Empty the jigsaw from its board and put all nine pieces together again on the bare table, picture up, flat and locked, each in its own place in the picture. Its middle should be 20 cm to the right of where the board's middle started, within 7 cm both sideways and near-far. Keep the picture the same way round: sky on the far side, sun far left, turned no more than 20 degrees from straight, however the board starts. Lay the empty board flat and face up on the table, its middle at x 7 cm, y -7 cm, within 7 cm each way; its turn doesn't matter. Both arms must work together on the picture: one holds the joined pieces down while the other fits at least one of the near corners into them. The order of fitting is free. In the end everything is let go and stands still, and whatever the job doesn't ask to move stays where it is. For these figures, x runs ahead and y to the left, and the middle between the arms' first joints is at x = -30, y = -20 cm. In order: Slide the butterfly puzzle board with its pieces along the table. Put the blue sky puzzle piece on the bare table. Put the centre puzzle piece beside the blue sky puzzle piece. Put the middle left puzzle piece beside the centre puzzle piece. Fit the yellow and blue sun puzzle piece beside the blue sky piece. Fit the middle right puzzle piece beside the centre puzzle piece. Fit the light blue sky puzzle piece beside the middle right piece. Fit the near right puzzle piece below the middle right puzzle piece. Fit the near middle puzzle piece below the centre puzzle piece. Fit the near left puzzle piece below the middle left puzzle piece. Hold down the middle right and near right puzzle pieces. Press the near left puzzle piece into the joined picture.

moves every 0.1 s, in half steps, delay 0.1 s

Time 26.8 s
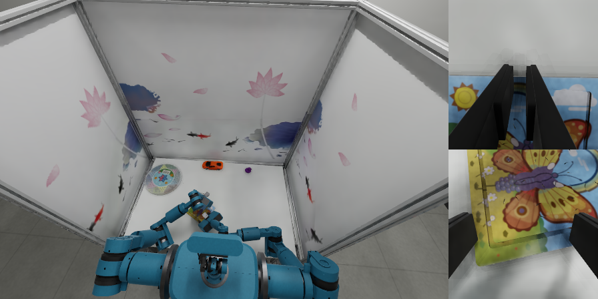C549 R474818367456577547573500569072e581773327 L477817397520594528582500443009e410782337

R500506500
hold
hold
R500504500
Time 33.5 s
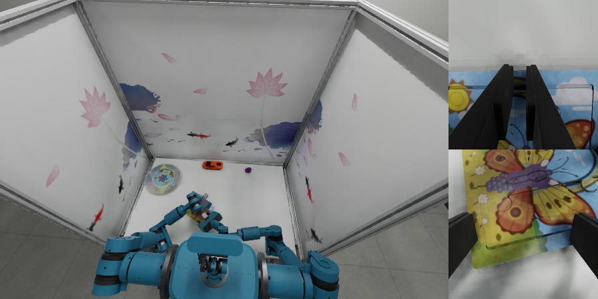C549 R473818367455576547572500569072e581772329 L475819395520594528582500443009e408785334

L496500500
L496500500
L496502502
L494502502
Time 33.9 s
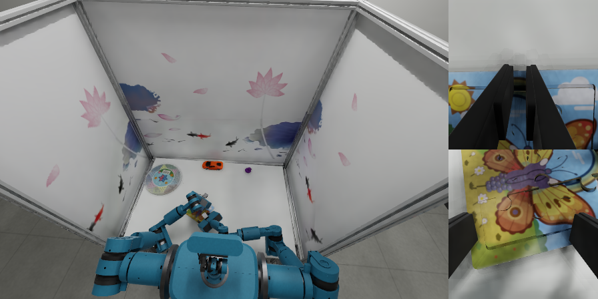C549 R473818367455576547572500569072e581772329 L474819396520594528582500443009e408785334

L494500502
L496500502
L496500502
L496500502
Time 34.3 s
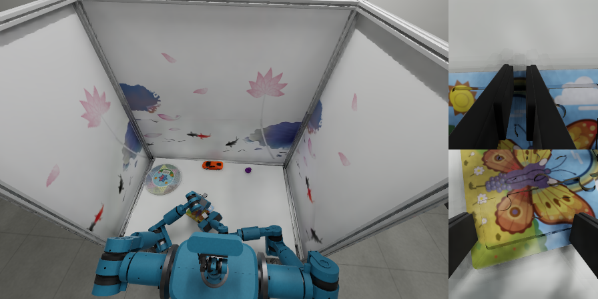C549 R473818367455576547573500569072e581772329 L473819396520594528582500443009e407785334

hold
hold
hold
hold
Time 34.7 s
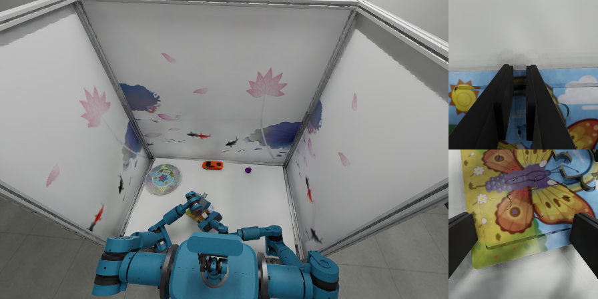C549 R473818367455576547573500569072e581772329 L473819396520594528582500443009e407785334

hold
L498500502
L496500502
hold
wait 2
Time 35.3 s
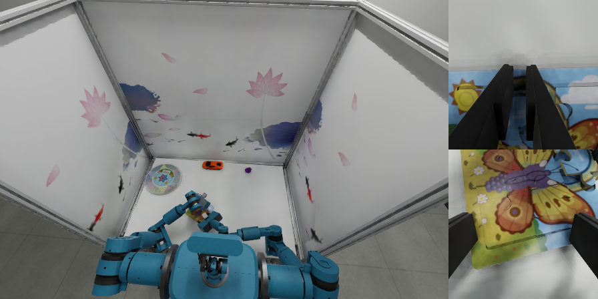C549 R473818367455576547573501569072e581772329 L472819396519594528582500443009e407784334

hold
L502500502
L502500504
L502500504
L502498504
L504496506
L504490506
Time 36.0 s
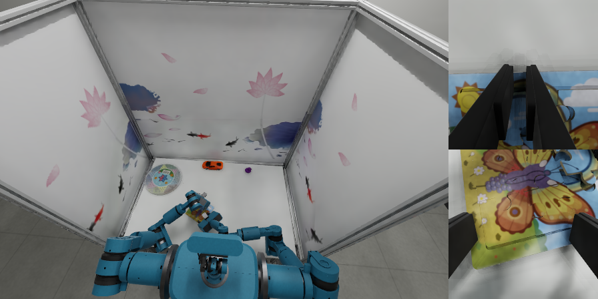C549 R473818367455576547573501569072e581772329 L473819397519594528582500443009e407784335

L502484502
L502488502
hold
hold
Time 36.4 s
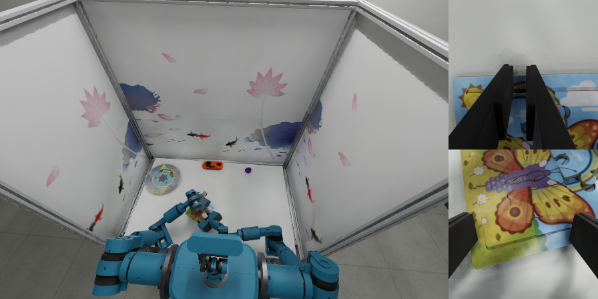C549 R473818367455576547573501569072e581772329 L473817398519594528582500443009e408783336

hold
hold
L500498500502514498540
L498494498502528498540
L494496496500530498537
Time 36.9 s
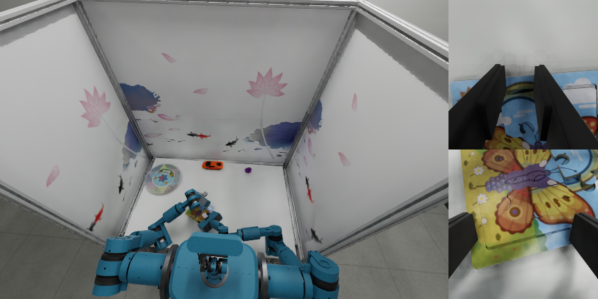C549 R473818367455576547573501569072e581772329 L473816397523594526575500434037e405783337

L494498496500530498522
L492498497500530498506
L492498497500530498500
L492502497502532500500
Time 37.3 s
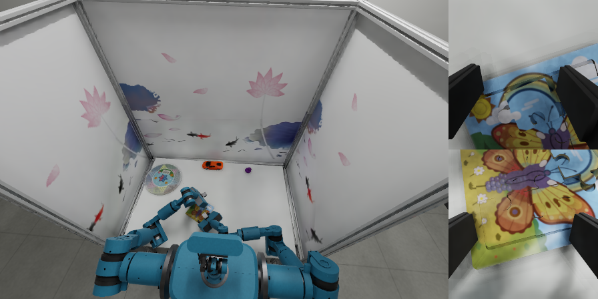C549 R473818367455576547573501569072e581771329 L472816396531593519557498418059e397780340

Re505492510 L490502497502530498500
Re503490512 L492500495500530498500
L492500497500530500500
R500498502 L494500496500530498500
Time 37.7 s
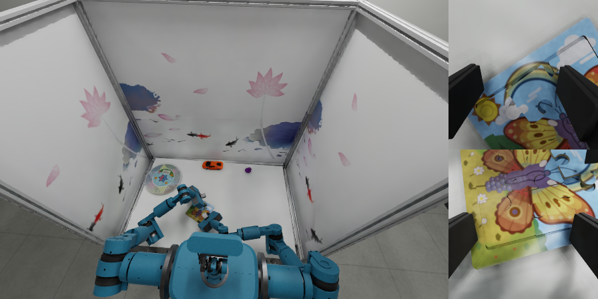C549 R473818367455576547573500569072e581770330 L471816395536593512535498406059e391777343

R500494502 L492500497500530498500
R500488500 L492498497502530498500
R500484500 L494498496502530498500
R498482500 L492500497500530500500
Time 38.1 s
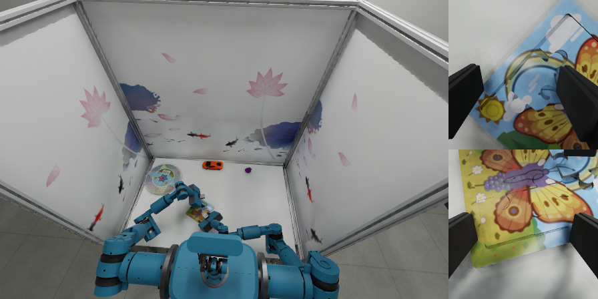C549 R474818367456577547573500568072e581770331 L470816393539592503512498401059e386773346

R498480500 L494498496500530498500
R510482499502502502500 L494500496500520498500
R522486500504506502500 L496500500500510500500
R526490500502508500500 L498500500500508500500
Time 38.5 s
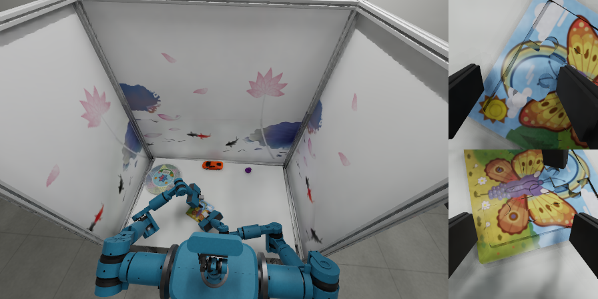C549 R477813367457576549575499566072e583770331 L469815393540592496495499400059e384770349

R524490500502508502500 L498500498500508500500
R524488500502508502500 L498500498500510500500
R526490500502510500500e512502501 L498500498500510500500
R524490500502508502500 L498500500500508500500
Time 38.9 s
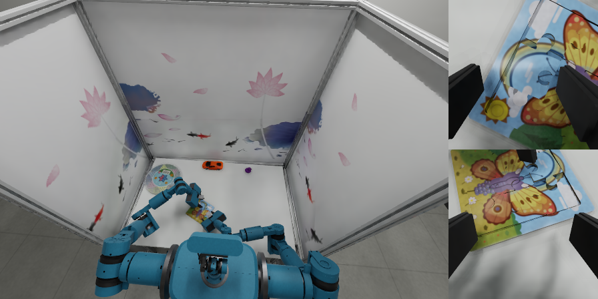C549 R481811367460575553579499561072e585771330 L469815392540591494488499401059e384769350

R524492500502508502500 L498500500500508498500
R526494500504510502500 L498500498502508498500
R526496498504508502500 L498500498502508500500
R528498498502508500500 L498500498500510500500
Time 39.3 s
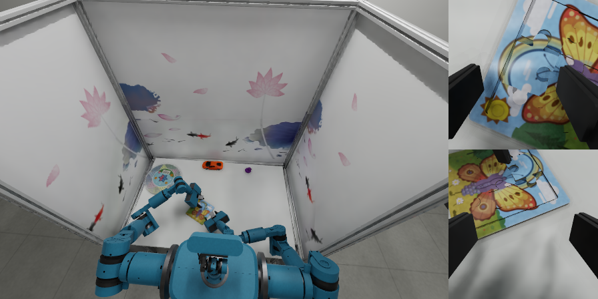C549 R487809367462572558583499556072e588772329 L468815392540591492482500402059e384768351

R528496498502508500500 L498500498500510500500
R526494498502508502500 L498500498500508500500
R524496500502508502500 L498500498500508500500
R526498500502508502500 L496500498500508500500
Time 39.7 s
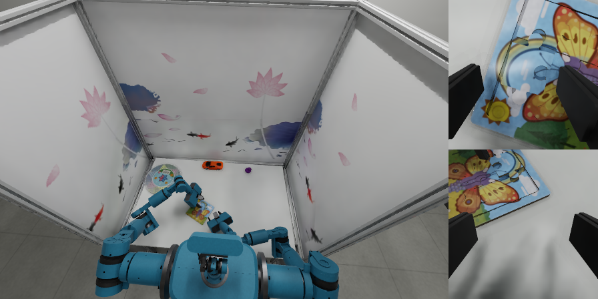C549 R494808367466571562587498550072e591775327 L468815391540591489474500403059e383767352

R528498498502508502500 L496500498500508500500
R528500498502508502500 L498502498500510500500
R526500500502508502500 L498500500500510500500
R528498500502508500500e508518475 L498500500500508500500
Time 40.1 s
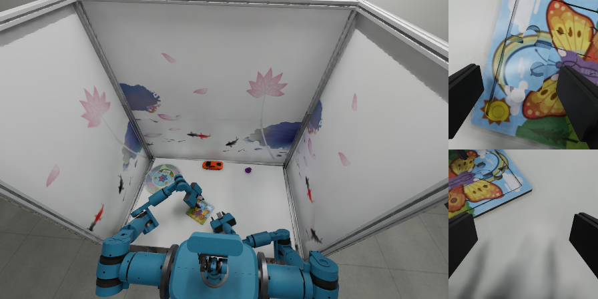C549 R499808367469570565590499545072e594777324 L467815391539591486468500405059e383766353

R528498498502510500500e508520473 L498500498500508498500
R524500498502510502500 L498500498500508498500
R524500498502508502500 L500500498500508500500
R528500498502508502500 L500500498500510500500
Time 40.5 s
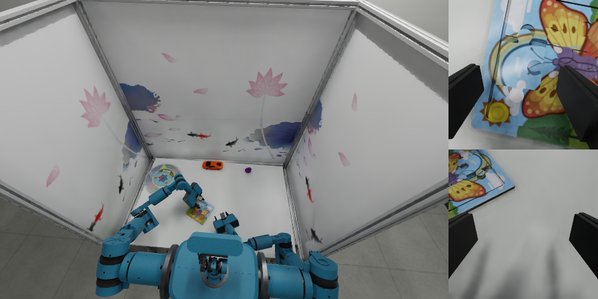C549 R505807367473568568592499538072e596780320 L467815391539591484462500407059e384765354

R528500500502508502500 L500498500500510500500
R528500500502508500500e510518471 L498498498500508500500
R528500498502508500500e508522467 L500498498502508500500
R526502496502508502500 L500500500500508500500
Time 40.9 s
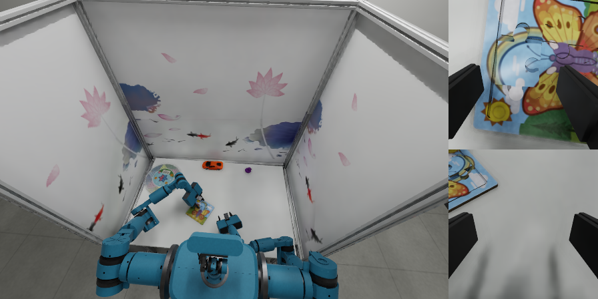C549 R511807367477567571595498532072e598783316 L466815390538591482456500410059e384763355

R524502498502508502500 L500500500500508500500
R516502499
R512502499500504500500 L500502498
R516502501502506500500e502514476 L502502500
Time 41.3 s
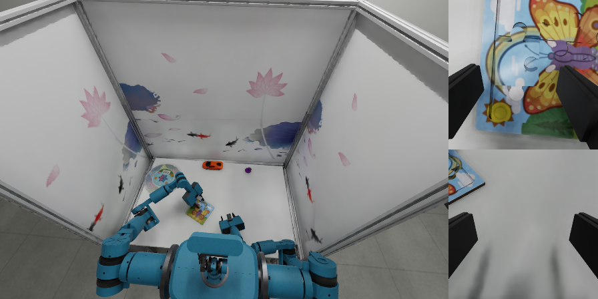C549 R515808367480566573596499528072e600785313 L466815390537591480453500412059e384763356

R516502501e506516471 L502502500
R516504497500504502500 L502502500
R514502499502506502500 L500504500
R512502499
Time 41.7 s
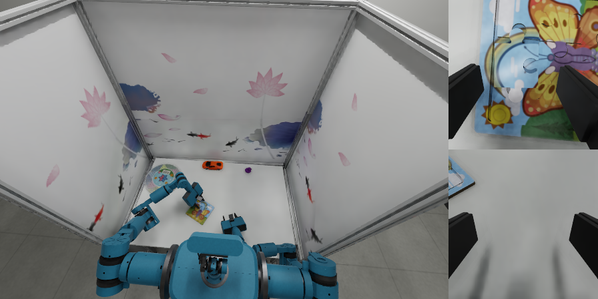C549 R518808367482564575597499524072e601787309 L467816390537591480452500412059e385763356

R510502499500504500500 L500502500
R510502501 L502502500
R508502501e500510478
R508502499502502500500e498512474 L500502500
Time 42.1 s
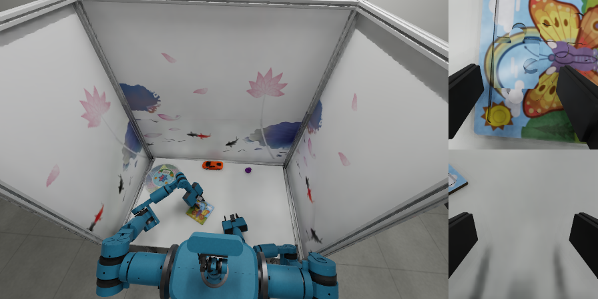C549 R521808367483564575598499522072e602788307 L467816390537591480452500412059e385763356

R508504497
R506502500500502500500 L502502500
R506500500
R504500500500502502500
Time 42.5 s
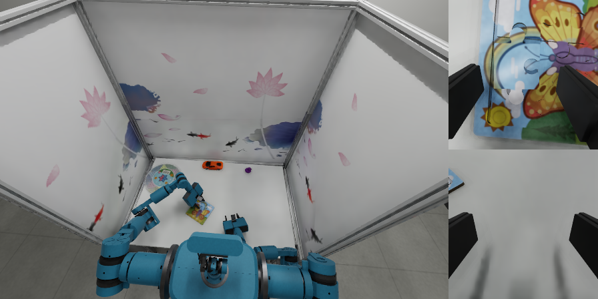C549 R521808366484564576598499521072e602789304 L467816390537591480452500412059e385763355

R504500500e496508480
R506500500500502500500e494510478 L500502500
R506502498
R504502500
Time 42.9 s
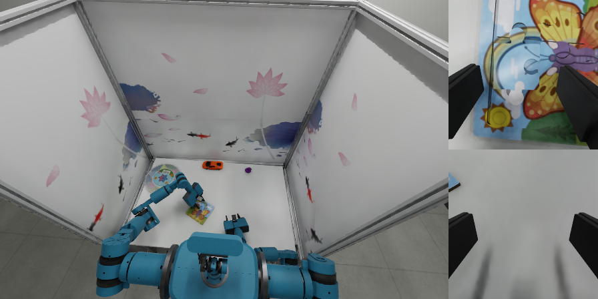C549 R523808366485563576598500520072e602790302 L467816390537591480452500412059e385763355

R504502500502502500500 L502502500
R504500500
R504502500
R506500500500502500500e497508482
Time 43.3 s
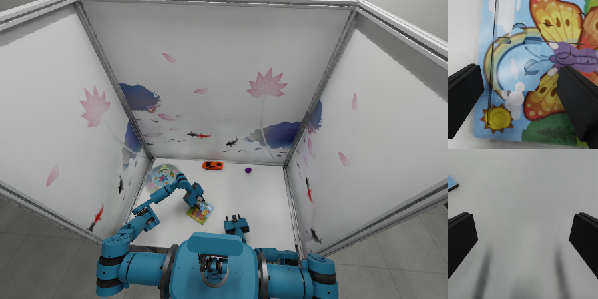C549 R524809367486563577598500519072e602790300 L467817390537591480452500412059e385763355

R506500500e494508478
L500502500
hold
hold
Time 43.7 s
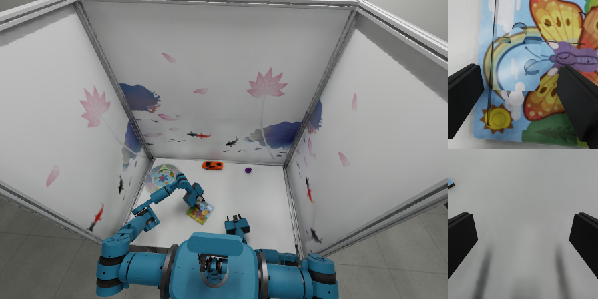C549 R524809366486563577598500518072e602791298 L467817390537591480452500412057e385763355

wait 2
L502502500500500498494
L504504500500500500494
L504504498
L504504500
L502504500
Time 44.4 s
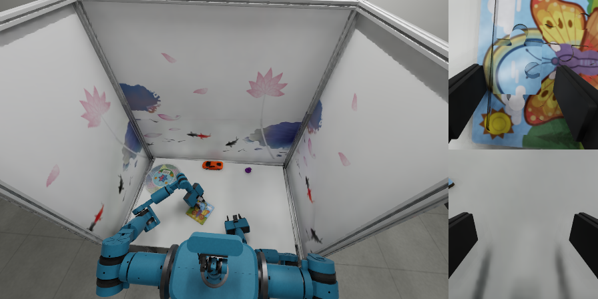C549 R524809366486563577598500518072e602791298 L468818390537591480452500412054e386764355

L504504500
L504504500
L504502500
L504502500
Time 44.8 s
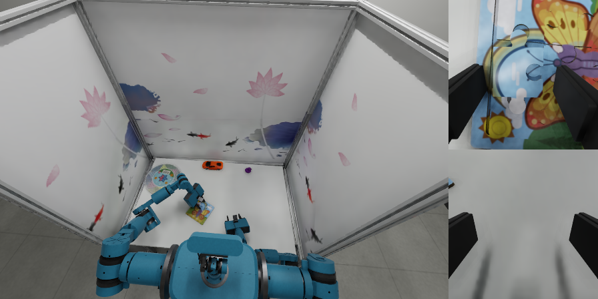C549 R524809366486563577598500518072e602791298 L468818390537591480452500412054e386764355

L504504500
L502504500
hold
L502502500
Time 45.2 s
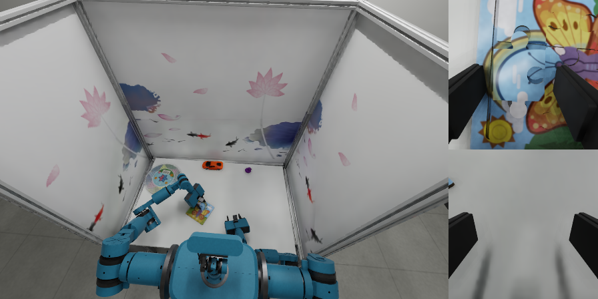C549 R524809366486563577598500518072e602791298 L469819390537591480453500412054e387764355

L502504500
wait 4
L500502500500502498477
L500502500500502498477
L500502500500500500489
L500500500500500500493
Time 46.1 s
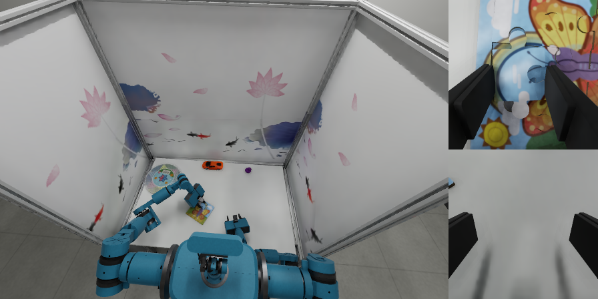C549 R524809366486563577598500518072e602791298 L469819390538590480452501412039e387764355

L500502500500500500493
L500502500500500500493
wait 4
L498496502
L496492504
L498486502
L500482500
L509488507500498500490
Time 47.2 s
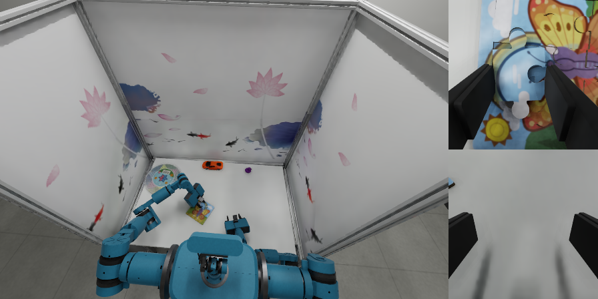C549 R524809366486563577598500518072e602791298 L469817390537591480451500413039e387763356

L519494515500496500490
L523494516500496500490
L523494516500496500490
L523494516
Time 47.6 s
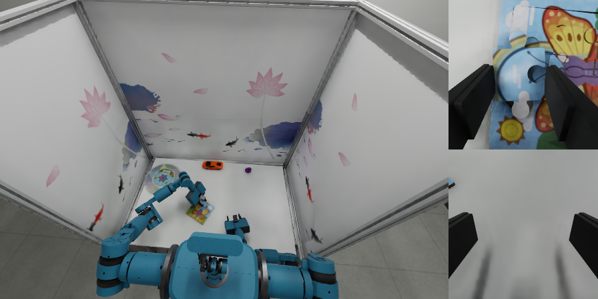C549 R524809366486563577598500518072e602791298 L473816393537591480454500411039e391762358

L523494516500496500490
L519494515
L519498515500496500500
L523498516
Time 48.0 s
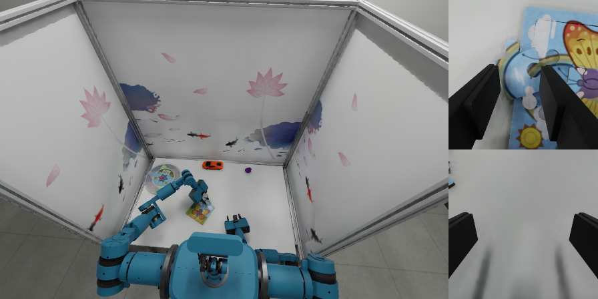C549 R524809366486563577598500518072e602791298 L477815396538591482456500410030e395760359

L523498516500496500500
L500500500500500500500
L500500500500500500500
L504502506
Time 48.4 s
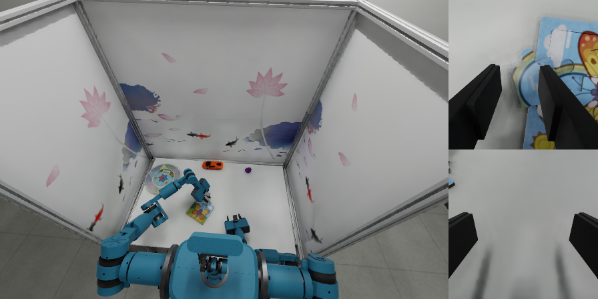C549 R524809366486563577598500518072e602791298 L479815398538591482457500409029e398759360

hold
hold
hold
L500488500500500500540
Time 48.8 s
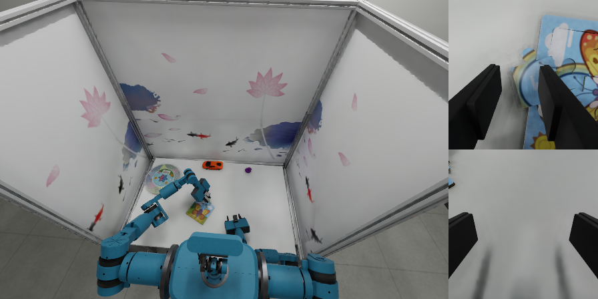C549 R524809366486563577598500518072e602791298 L480815398538591482458500409029e398759360

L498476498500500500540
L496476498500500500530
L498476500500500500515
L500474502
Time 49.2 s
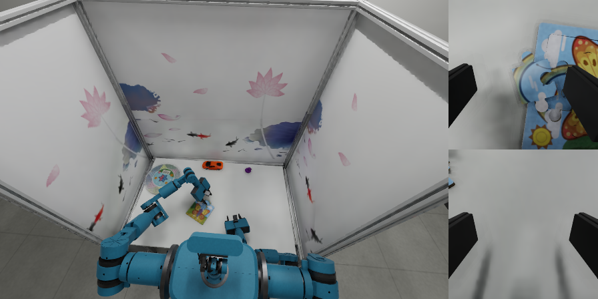C549 R524809366486563577598500518072e602791298 L480810398538591482458500409071e398758361

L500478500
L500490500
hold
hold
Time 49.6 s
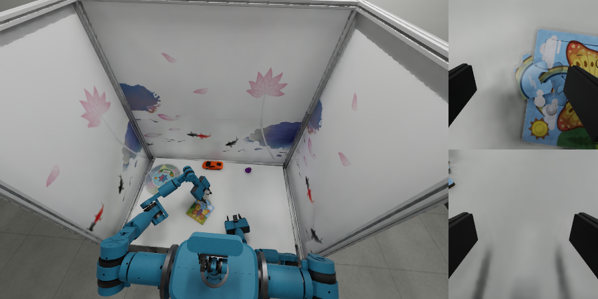C549 R524809366486563577598500518072e602791298 L480807398538591482458500409071e397757362

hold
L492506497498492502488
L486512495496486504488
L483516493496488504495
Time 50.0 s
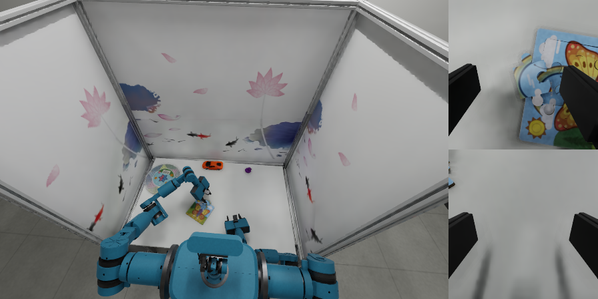C549 R524809366486563577598500518072e602791298 L478808397538591483463498407061e397758361

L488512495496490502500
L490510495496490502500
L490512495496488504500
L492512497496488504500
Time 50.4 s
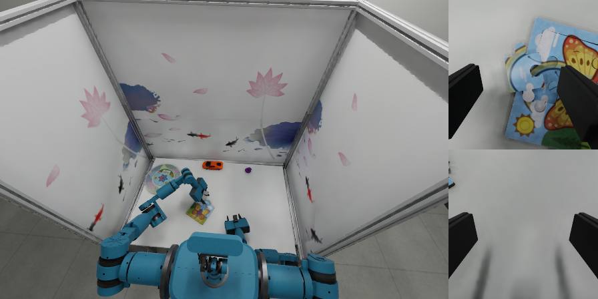C549 R524809366486563577598500518072e602791298 L476810396537592484471494404060e395760360

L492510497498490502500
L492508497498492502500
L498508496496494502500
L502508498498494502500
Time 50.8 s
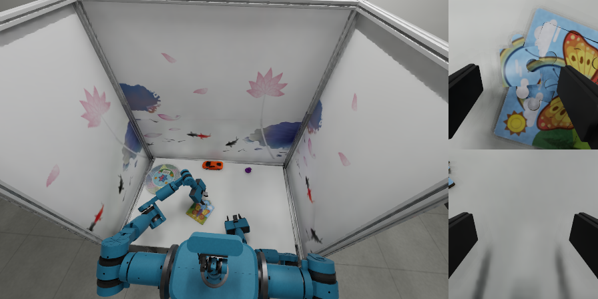C549 R524809366486563577598500518072e602791298 L474812396536592484477492403060e394761358

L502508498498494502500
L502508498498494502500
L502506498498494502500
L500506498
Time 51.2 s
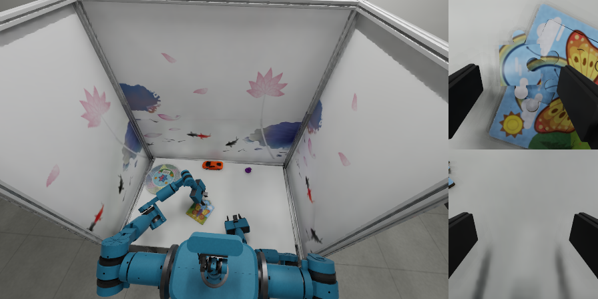C549 R524809366486563577598500518072e602791298 L474814396535592485483490402060e394762358

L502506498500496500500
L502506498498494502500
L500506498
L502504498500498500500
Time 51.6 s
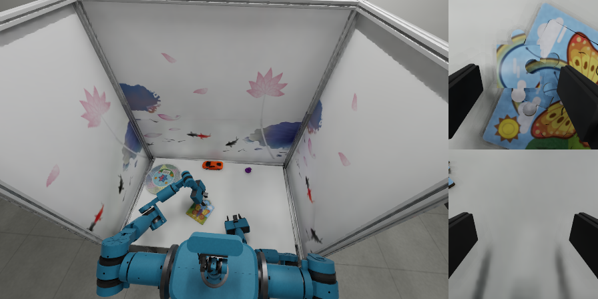C549 R524809366486563577598500518072e602791298 L474815395535592485486489402060e395763357

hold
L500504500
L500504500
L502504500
